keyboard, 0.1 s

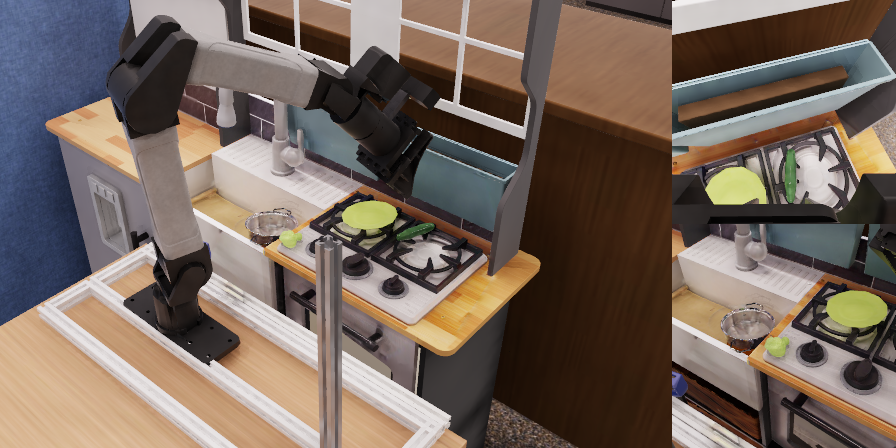R 97 638 1004, 58 73 37, 53 0 -85, 43. Camera 762, 0 58 82, 100 0 0

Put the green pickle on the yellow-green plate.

> d1 f2 s1 z2
